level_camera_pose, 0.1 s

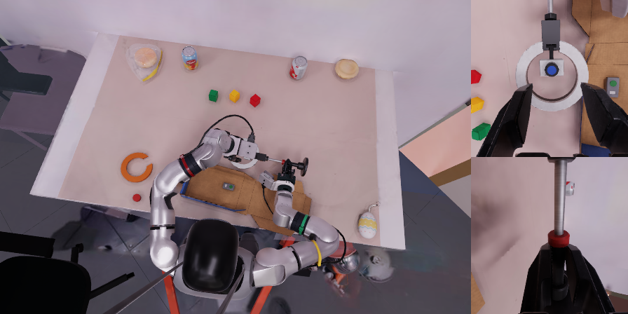R 203 953 345, 20 26 94, 4 -97 26, 13. L 35 895 363, 45 88 15, -23 27 -94, 50. Camera 1057, 1 93 36, 100 -2 0
R551738336520526594504403526013 L509724341545588515477527406050

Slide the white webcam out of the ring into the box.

R551738336520526594504404526000 L509726342547587514477527407050
